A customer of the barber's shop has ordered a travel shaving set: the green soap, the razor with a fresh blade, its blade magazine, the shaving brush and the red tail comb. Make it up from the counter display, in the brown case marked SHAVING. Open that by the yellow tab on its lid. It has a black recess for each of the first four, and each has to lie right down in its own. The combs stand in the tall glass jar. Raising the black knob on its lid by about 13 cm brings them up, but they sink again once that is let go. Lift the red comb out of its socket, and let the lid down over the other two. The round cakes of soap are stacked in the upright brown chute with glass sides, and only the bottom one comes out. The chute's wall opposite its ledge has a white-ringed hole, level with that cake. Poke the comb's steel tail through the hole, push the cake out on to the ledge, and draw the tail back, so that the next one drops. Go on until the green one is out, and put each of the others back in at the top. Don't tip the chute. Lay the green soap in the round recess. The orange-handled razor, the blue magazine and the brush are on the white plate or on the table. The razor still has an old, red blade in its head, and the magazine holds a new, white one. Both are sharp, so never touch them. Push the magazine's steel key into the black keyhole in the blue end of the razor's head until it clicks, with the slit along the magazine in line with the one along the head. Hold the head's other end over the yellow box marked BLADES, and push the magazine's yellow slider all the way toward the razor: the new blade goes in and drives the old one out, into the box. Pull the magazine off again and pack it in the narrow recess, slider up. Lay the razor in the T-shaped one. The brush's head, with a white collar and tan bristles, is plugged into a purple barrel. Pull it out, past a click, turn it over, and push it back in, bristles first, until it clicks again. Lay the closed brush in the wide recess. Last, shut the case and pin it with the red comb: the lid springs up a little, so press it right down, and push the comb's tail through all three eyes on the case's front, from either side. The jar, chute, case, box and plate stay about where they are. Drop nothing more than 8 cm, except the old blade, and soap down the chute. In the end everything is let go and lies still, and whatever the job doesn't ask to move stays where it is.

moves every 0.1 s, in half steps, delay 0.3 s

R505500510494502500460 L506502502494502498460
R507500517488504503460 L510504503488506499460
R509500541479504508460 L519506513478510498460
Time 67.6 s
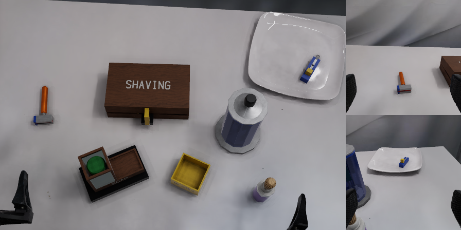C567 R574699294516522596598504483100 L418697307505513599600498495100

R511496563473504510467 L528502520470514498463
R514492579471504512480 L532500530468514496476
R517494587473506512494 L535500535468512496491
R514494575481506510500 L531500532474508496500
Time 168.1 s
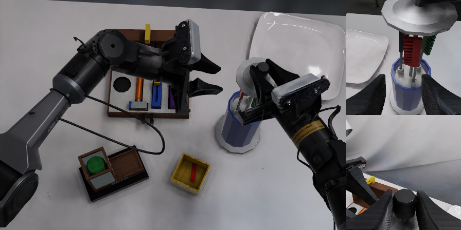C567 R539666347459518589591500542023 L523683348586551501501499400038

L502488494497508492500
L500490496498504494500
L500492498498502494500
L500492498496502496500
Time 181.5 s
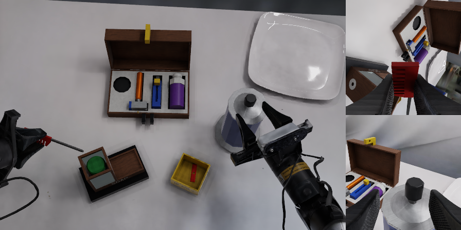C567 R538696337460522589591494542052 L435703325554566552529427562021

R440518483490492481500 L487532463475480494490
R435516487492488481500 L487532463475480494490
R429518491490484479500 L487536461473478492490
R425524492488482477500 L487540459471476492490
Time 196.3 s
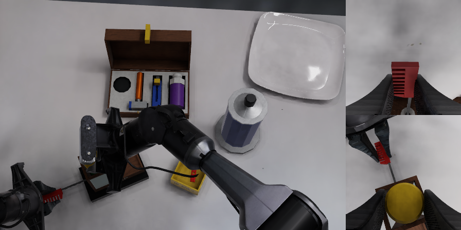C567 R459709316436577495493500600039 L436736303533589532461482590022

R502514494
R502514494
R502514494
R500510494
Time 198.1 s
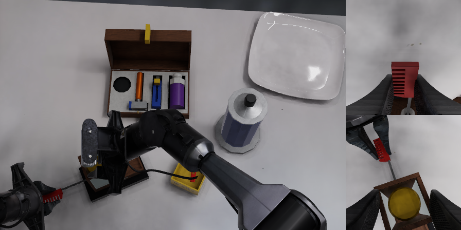C567 R459712316436577496494500600052 L436736303533589532461482590022

hold
R515488507
R527476514
R550486522
R573502533
R581516534
R560544523
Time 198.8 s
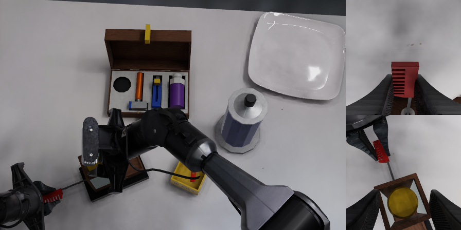C567 R461709317435576497494499600052 L436736303533589532461482590022

R537566513
R523576506
R515580509
R511576509496502500500
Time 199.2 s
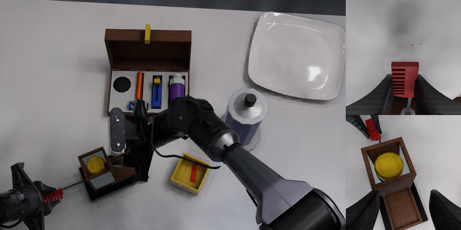C567 R472713322436577497493498600052 L436736303533589532461482590022

R509550507
R506528506
R504512506 L512500505
R504508506 L525500510
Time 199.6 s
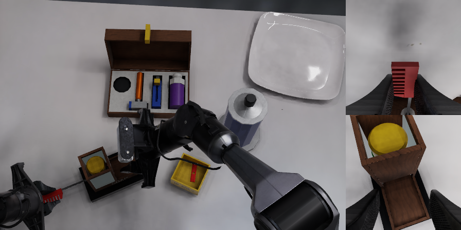C567 R474724322436577496492499600052 L436736303533589532461482590022

R504508506 L535500513
R504508504 L537498517
R502508502 L540496521
R500504500 L538496521
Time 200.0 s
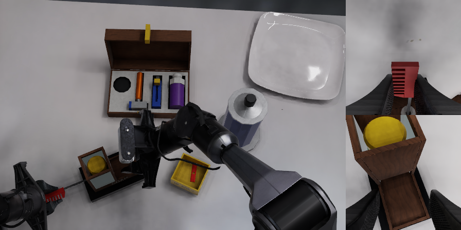C567 R474726322436577496492498600052 L438736304533589533461481590022

L527496518
L523496516
L521498512
L523498512
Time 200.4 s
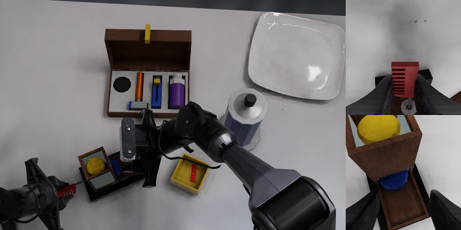C567 R475727323436577496493500600052 L443736306533589533460482590022

L521498510
L521498510
L521498510
L521498510
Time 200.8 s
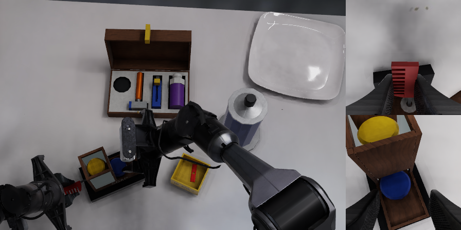C567 R475727323436577496493500600052 L446736308533589532460482590022

L517500509
L513500507
L508500505
L506500504
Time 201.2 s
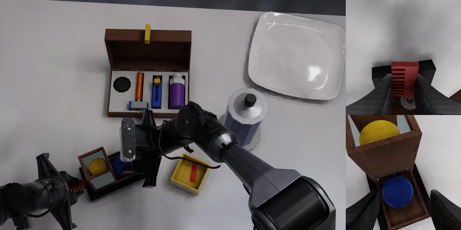C567 R475727323436577496493500600052 L448736309532589532460482590022

L506500504
L506500504
L504500504
hold
hold
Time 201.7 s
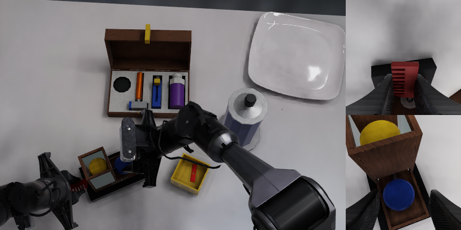C567 R475727323436577496493500600052 L449736309533589532460482590022

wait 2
R491514493 L486498495
R483526487 L471500490
R483536487 L461500483
R485540491 L452502480
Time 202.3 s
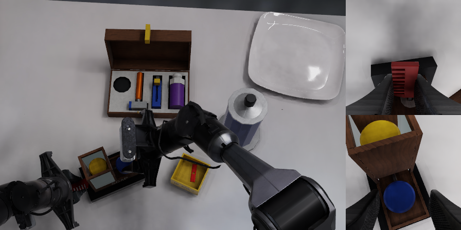C567 R475727323436577496493500600052 L450736309533589532461482590022

R492528495 L465502483
R494516498 L469502482
R496508498 L471502482
R496508498 L469502482
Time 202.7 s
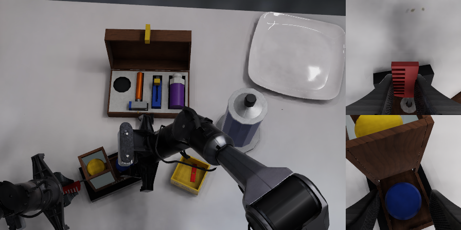C567 R473732321436576495494501600052 L445736307533589531463482591022

R496508498 L477502486
R496506498 L481502487
R498504498 L481502487
R498504498 L481502485
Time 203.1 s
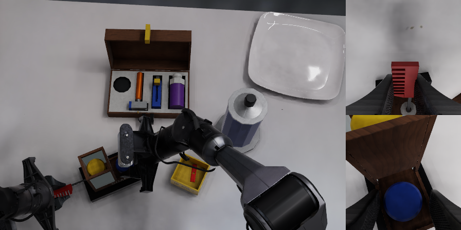C567 R473733322435576495494501600052 L440736306533589531463483591022

R498502498 L479502488
R498502496 L479502488
L485502489
L491502491
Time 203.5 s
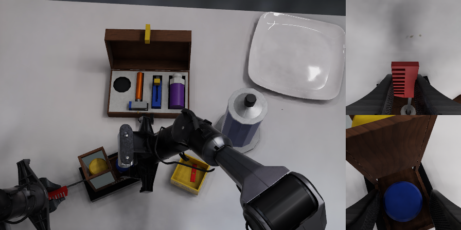C567 R473734322436576495494501600052 L438736305533589531462483591022

L495500492
R498498502500500500460 L495500492
R500498500500500500460 L496502494
R500498500498500500462 L496500496
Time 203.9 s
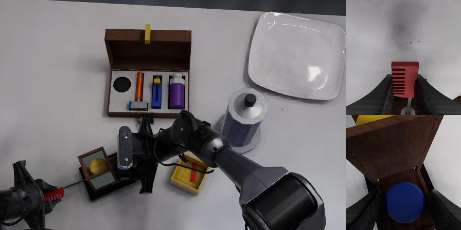C567 R473734321436577496494500600052 L436736304533589531463483591022

R498498500498500500462 L498500496
R498498502500500500462
hold
hold
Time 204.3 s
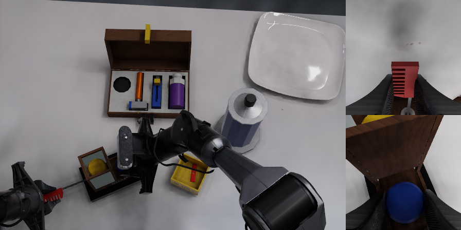C567 R473734321436577496494500600039 L436736303533589531462482591022

hold
hold
hold
hold
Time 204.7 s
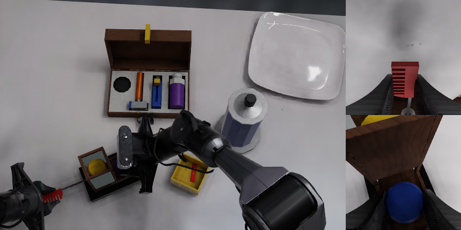C567 R472734321436577496494500600039 L436736303533589532461482590022

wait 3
R504478502
R508456503
R510418503
R509384507
R509368509
